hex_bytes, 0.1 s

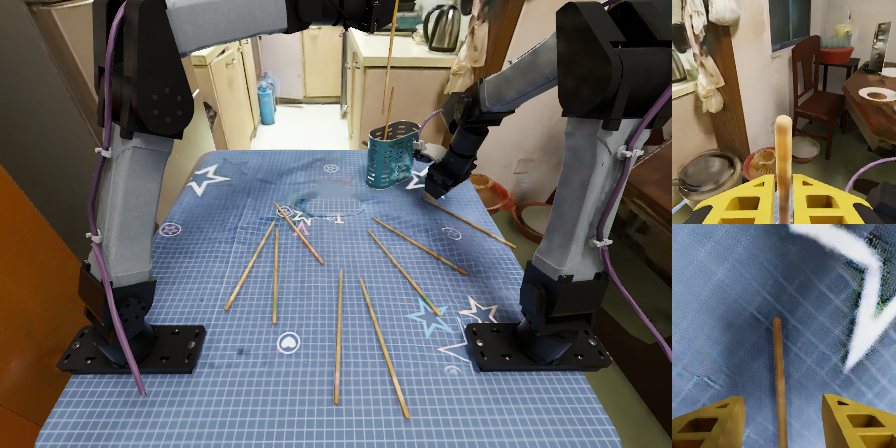R 254 435 622, -11 97 21, 76 -5 65, 35. L 103 72 711, 82 7 57, 57 4 -82, 5. Camera 478, 0 66 76, 100 0 0

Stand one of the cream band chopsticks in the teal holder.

81180B7E57F781D80B9CE8098047F07F87EE802FFF
